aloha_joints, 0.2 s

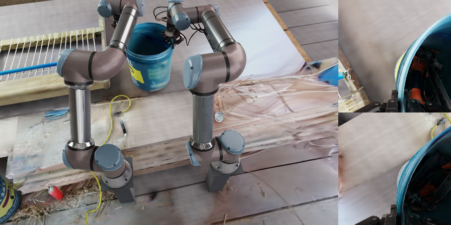R joints 95 -71 79 -99 -87 31, 622 -88 352, 3 4 -100, 43 90 5, 12. L joints 74 -53 53 -90 -96 190, 744 173 351, -3 -9 -100, -43 -90 10, 12. Camera -491 78 1363, 55 -7 -83, -13 -99 0
[1.288, -0.933, 0.926, -1.568, -1.676, 3.316, 0.14, 1.650, -1.238, 1.376, -1.735, -1.524, 0.536, 0.14]

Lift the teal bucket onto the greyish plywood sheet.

[1.295, -0.907, 0.881, -1.557, -1.675, 3.289, 0.00, 1.643, -1.200, 1.321, -1.723, -1.523, 0.501, 0.00]
